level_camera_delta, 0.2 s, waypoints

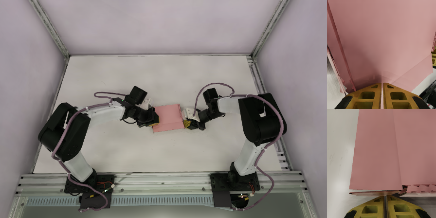R 108 834 377, -75 65 -11, -14 1 99, 0. L -30 800 377, 64 77 3, 76 -64 4, 0. Camera 852, 0 87 49, 100 0 0

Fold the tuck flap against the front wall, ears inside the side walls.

R500498501501500500500 L500500500500500500500
